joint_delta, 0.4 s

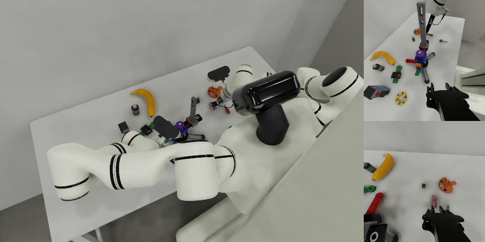R joints 38 105 -123 -86 -154 -78 -130, 392 -160 53, 36 0 -93, 0 -100 0, 21. L joints -32 -58 156 118 120 31 184, 230 162 117, 15 -40 -91, -94 -35 0, 44. Camera -176 348 1035, 48 -27 -83, -49 -87 0

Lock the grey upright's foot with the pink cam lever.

R504497497510503510499499
